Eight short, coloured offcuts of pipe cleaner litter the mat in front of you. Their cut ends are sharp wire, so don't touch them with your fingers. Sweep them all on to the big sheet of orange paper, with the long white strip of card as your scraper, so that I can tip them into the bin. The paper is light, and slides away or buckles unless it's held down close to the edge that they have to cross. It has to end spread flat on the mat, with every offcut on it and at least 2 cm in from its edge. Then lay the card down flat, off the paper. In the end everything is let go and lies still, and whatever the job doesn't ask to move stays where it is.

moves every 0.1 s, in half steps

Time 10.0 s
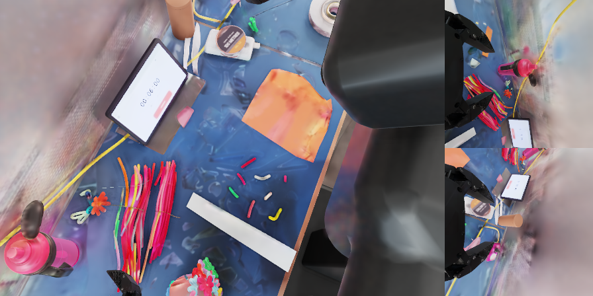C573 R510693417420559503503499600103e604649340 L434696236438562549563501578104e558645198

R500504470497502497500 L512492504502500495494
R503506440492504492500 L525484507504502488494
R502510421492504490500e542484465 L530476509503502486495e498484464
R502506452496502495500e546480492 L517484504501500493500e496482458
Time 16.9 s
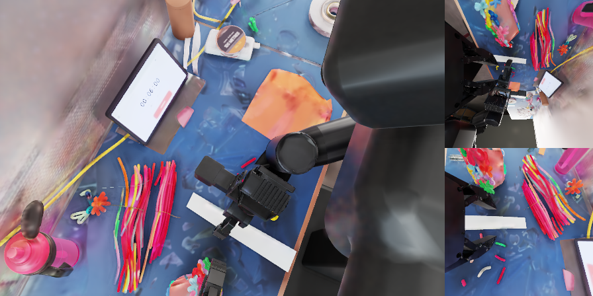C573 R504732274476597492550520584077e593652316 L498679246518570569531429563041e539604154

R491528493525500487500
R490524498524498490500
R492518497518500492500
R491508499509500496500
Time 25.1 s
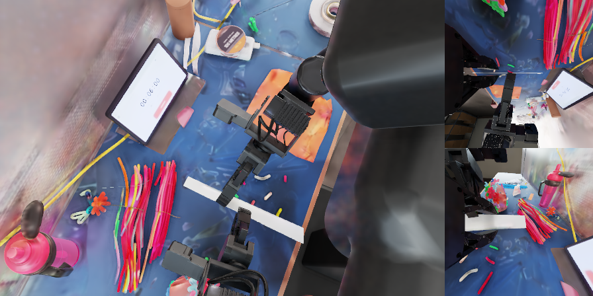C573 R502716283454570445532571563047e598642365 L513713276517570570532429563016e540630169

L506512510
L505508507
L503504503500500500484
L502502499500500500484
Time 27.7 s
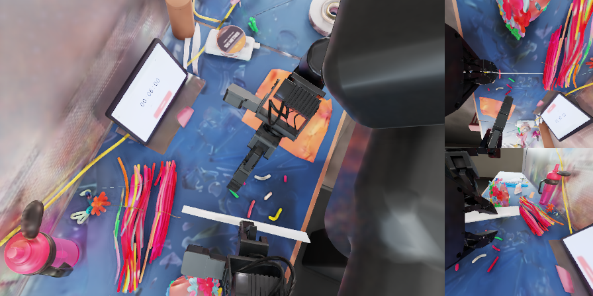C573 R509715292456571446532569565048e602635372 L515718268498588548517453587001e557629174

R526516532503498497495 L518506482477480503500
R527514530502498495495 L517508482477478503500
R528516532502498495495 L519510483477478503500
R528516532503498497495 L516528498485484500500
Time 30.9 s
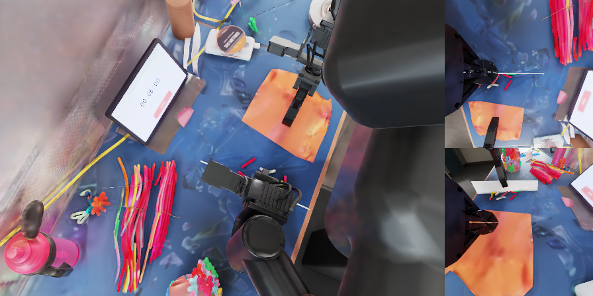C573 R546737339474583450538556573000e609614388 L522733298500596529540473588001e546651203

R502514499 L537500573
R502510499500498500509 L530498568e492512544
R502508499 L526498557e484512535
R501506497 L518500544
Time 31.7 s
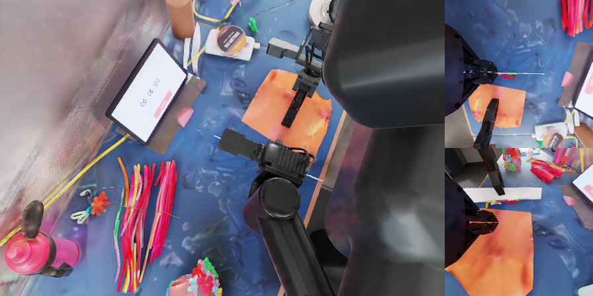C573 R545738339474583450538556574000e608616387 L530733314501595530539472588001e545654214

R504504498 L504502516
R504504498 L504500514
R504504498 L505500513
R504504498 L505500513e478504505
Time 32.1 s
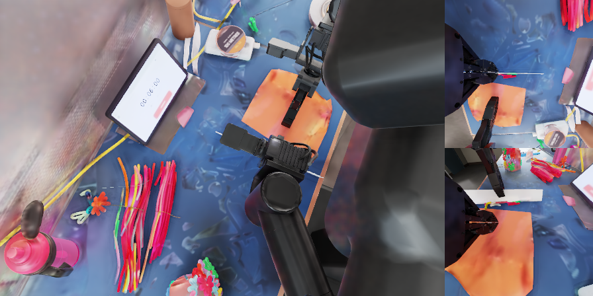C573 R545738339474583450538556573000e608616387 L531733317501595530539472588001e542655216

R504504498 L506500515e471504503
R504504498 L502502510
R504504498 L500500506
R504504498
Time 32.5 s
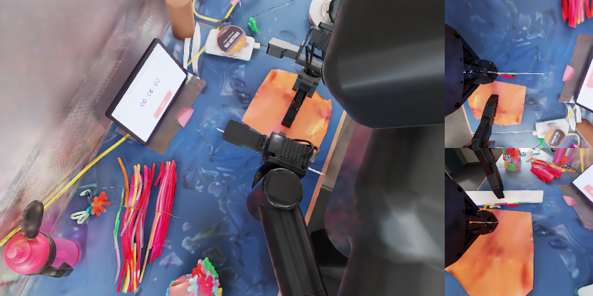C573 R545738339474583450538556573000e608616387 L532733319501595530540472587001e539655217

R504504498
R504504498
R504504498
R504504498
R504504498
R504504498
R504504498
R504504498
R504504498
R504504498
R504504498
R504502498 L507500512500504500500
R504500498 L513500527500506500500
L517498536502508499500
L521496541504510498500e474504532
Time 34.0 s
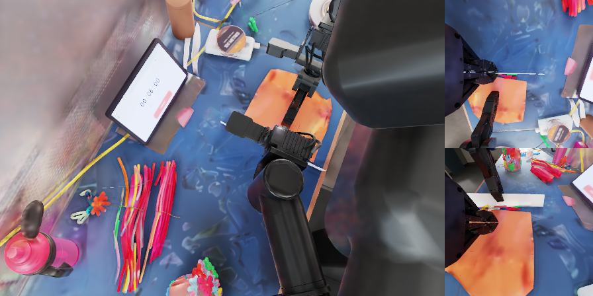C573 R545738339474583450538556574000e608616387 L534733323502596529543473586001e538656221

R504502498 L521496541502510499500e468504533
R504502498 L519496542502510499500
R504502498 L516494533504506498500
R506502498 L510494520504502498508
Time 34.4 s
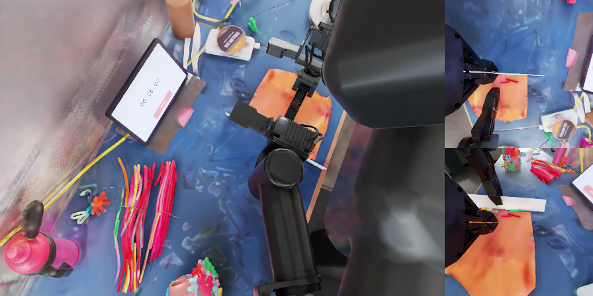C573 R545738339474583450538556574000e608616387 L536734326502596528547475584002e535656225

R500500500 L500500500500500500500
L500500500
hold
hold
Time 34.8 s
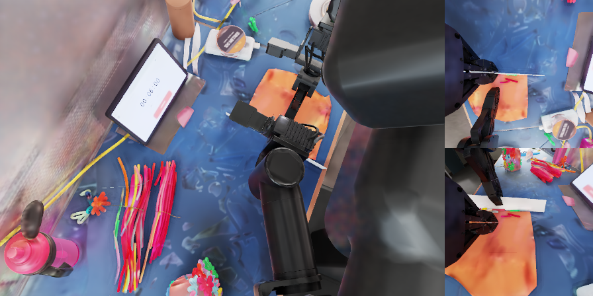C573 R545738339474583450538556574000e608616387 L536734326502596528547475584002e535656226

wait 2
L500498500501506497500
R500502500 L498498496503512497500
R500504500 L492498497504508498500
R500504500 L489498494504502500500
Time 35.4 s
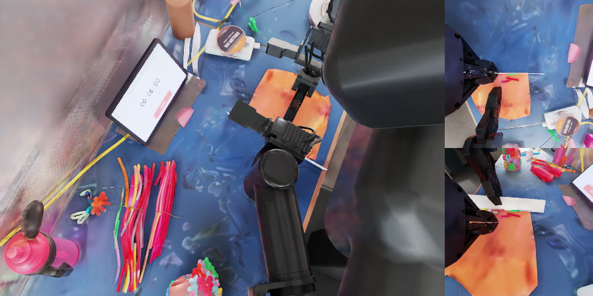C573 R545738339475583450538556574000e608616387 L536734326505596529551472581002e533656225

L494498496e476500488
L496500495e478500494
L493500499
L493500499
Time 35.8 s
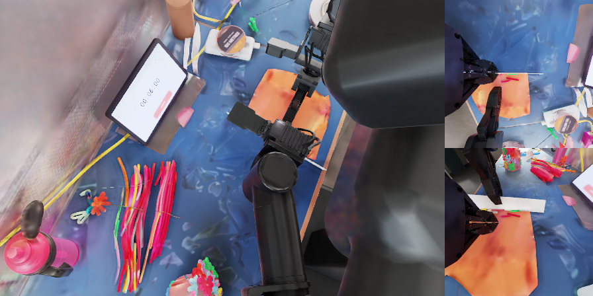C573 R545738339475583450538556574000e608616387 L536733326506595531551471581001e530656223

L495500498
L497500499
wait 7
L500498500
L499496498
hold
hold
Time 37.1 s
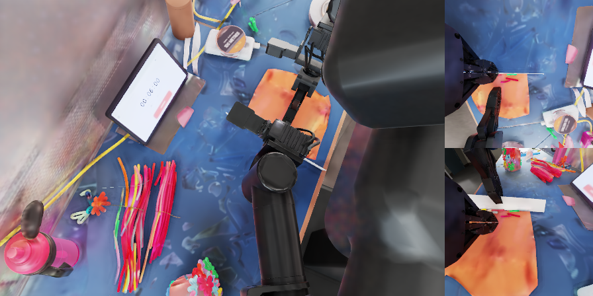C573 R545738339475583450538556574000e608616387 L535733326505595531551471581001e529656223

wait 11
L500500500500500500490
hold
hold
hold
hold
L500496500
L500494500
hold
hold
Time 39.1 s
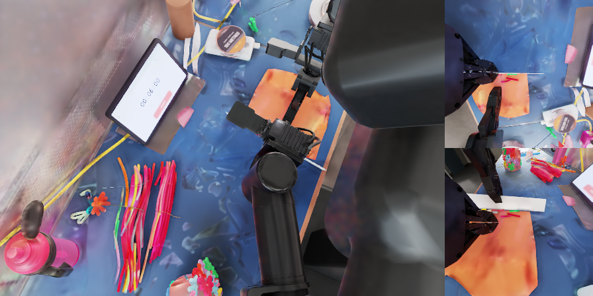C573 R545738339475583450538556574000e608616387 L535732326505595531551471581001e530656223

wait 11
L503500507
L508500514
L510500520
L512500523500498500499
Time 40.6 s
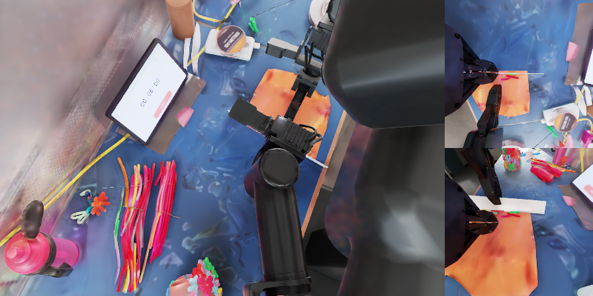C573 R545738339475583450538556574000e608616387 L537732328505595530551471581001e530656225

L506500515e486500514
L503498507e483500507
R505492507 L496502500
R509482511
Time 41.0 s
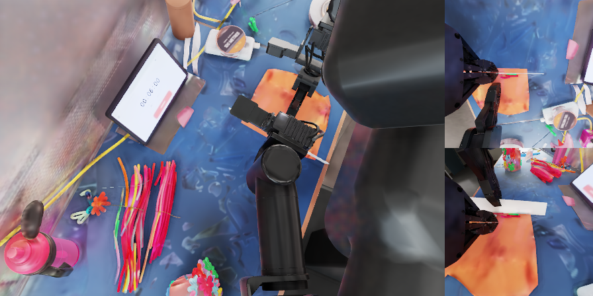C573 R546738339475583450538556574000e608615388 L537732329505595531550471582001e529656227

R527482534
R537488554 Le479500502
R544496560 Le477498501
R529500540 L496500500
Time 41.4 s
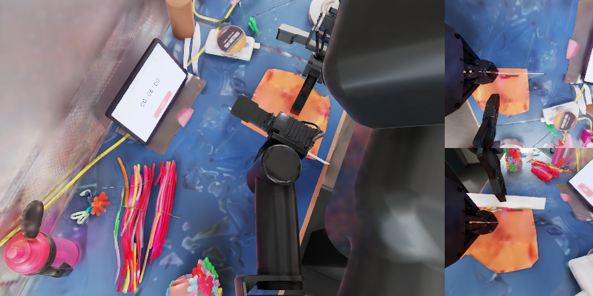C573 R552735347474583450538556573000e609608391 L537732329505595531550471581001e526656227

R524508531
R521512530
R518512527
R509512511 Le477498503
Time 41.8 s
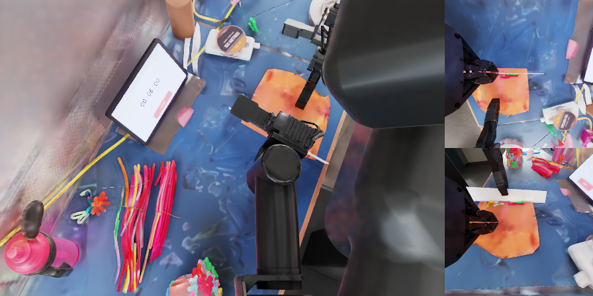C573 R556737352475583450538556574000e609607391 L537732330505595531550471582001e526656227

R502512504 Le475498502
R498508501 L499502507
R498504501 L506502515
L509498518
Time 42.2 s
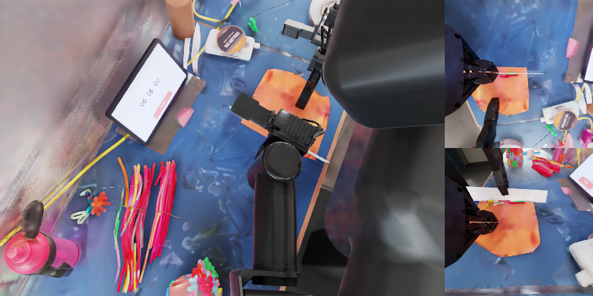C573 R556738352475583450538556573000e609608391 L538732331505595530550471582001e524656228

L507498512
L506500510
L506500510500498500499
L510498513e482498514
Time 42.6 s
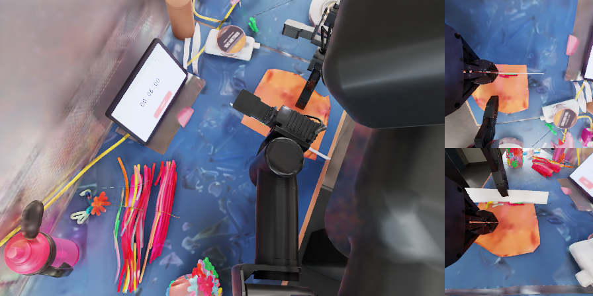C573 R556738352475583450538556573000e609608391 L539732333505595530550471582001e525656230

L510498513e480496515
L505500511
L502500506
L503500503
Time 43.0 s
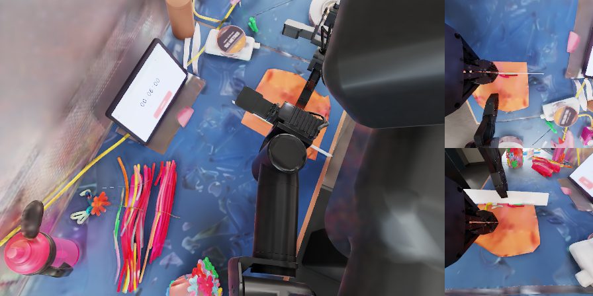C573 R556738352475583450538556573000e609608391 L540732335505595530550471582001e523655232

hold
hold
hold
hold
hold
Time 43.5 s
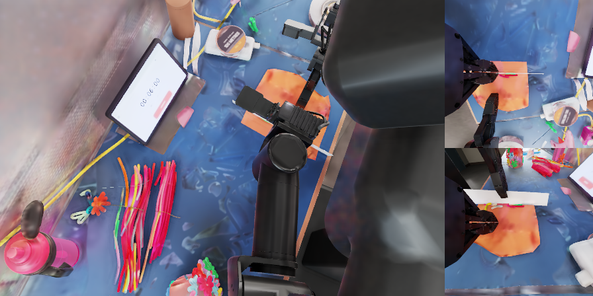C573 R556738352475583450538556573000e609608391 L540732335505595530550471582001e523655233

hold
hold
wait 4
L497494493505500496499
L494488485512500493499
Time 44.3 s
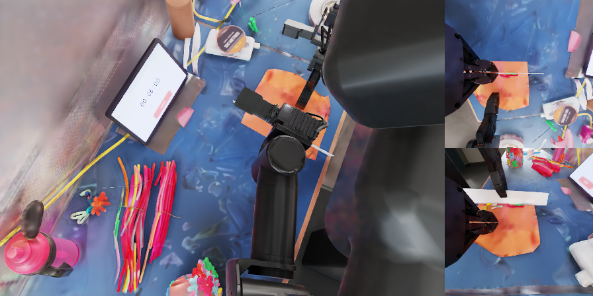C573 R556738352475583450538556573000e609608391 L540731334507594533549468581001e521655229

R498490501 L476484469521500487499
R498478501 L468482455525500483499
R501458502498500501521 L456492445526498485499
R501444508498500501521 L461500447528498484499
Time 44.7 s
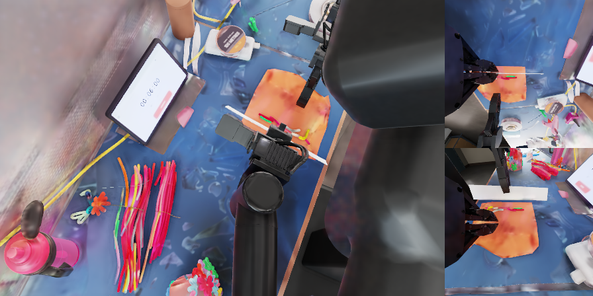C573 R556733352474582450539557573010e608602393 L535728328518584551544447572001e515653213

R504438509501500502536 L465512447528498484499
R505438507503498501526 L465522447525498483499
R509464501499498498517 L477520464513500490499
R507468501499498498527 L477522466510500494499
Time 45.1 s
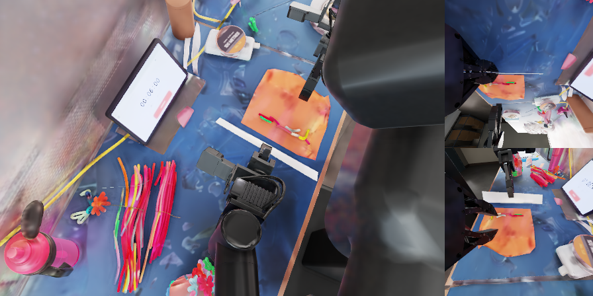C573 R556723354474583450538556573042e604590398 L530730320525572564537431562001e511649201

R503464501500500500523 L482512477520500490499
R503462503500498500517 L475522467514498492499
R507478497499498498506 L485514478507498495499
R504482500500498500523 L494508492
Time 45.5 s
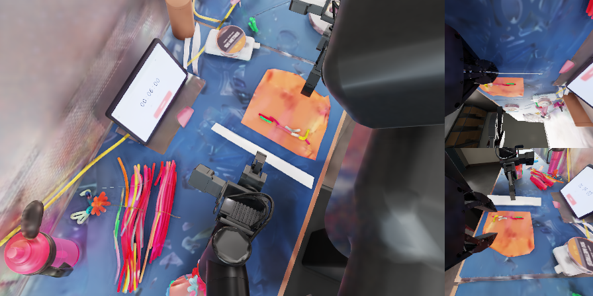C573 R557717354474583450538556573063e600583401 L527732316528565571533424556001e509647197

R502480499500500500521 L499506498
R503480501500500500516 L500506500
R502484499500498500506 L502504504
R502484499 L502502504
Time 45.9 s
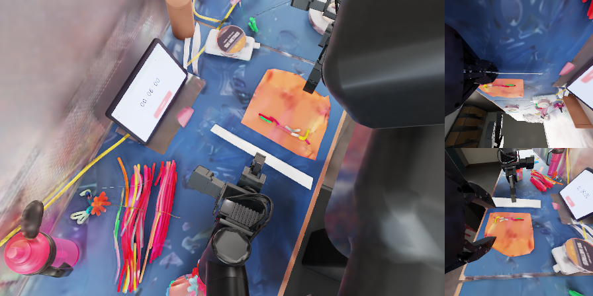C573 R557714354474583450538556574082e597579401 L526734316528565571533424556001e509647197

R500484500 L501502502
R498486501
R498486501 L501502502
R498490501
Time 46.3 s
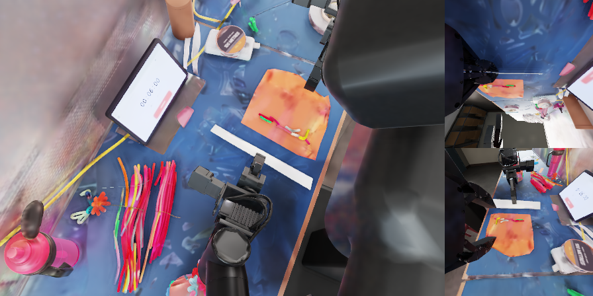C573 R557712355475583450538556574082e596576402 L526734316528565571533424556001e509647198

R498494501
R497498499
R496498500
R496498500
R496498500
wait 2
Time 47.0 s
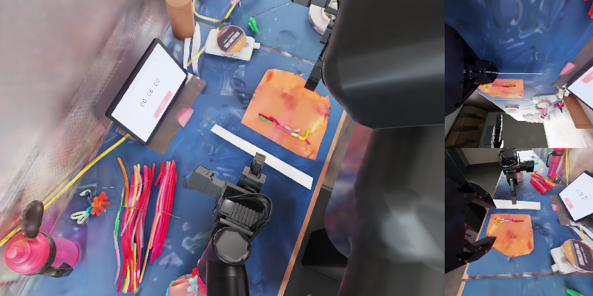C573 R557711355474583450538556574082e595576402 L526734316528565571533424556001e510647198

L500500500500500500514
L499500498500500500512
L497500493500500500513
L492498486500500500507
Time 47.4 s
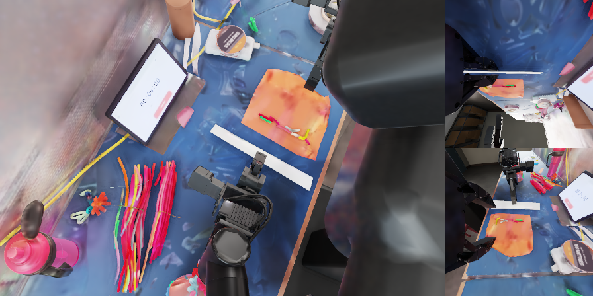C573 R557711355474583450538556574082e595576402 L526734315528565571533424556013e509647197

L484494472500500500508
L478490462500500500506
L468468448498500501530
L465446441498500501528
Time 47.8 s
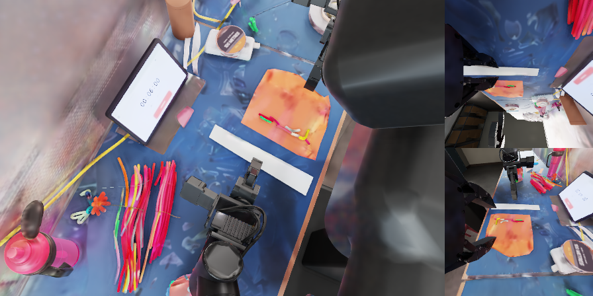C573 R557711355474583450538556574082e595576402 L522729308529564571533424556032e507642190

L468420448500500500536
L479406459498500501523
L489438479499502503514e500472463
L496480491501502502505e507492486
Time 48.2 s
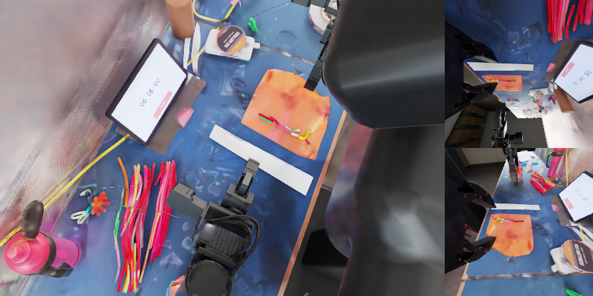C573 R557711355474583450538556574082e595576402 L518715302528565571534424556060e504635181

L503500497
hold
hold
hold
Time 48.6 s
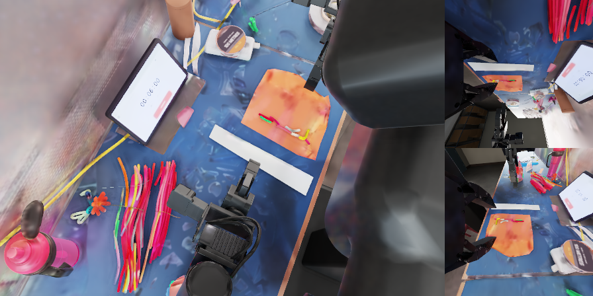C573 R557711355474583450538556574082e595576402 L518716302529565571534424556061e505635180

hold
hold
hold
hold
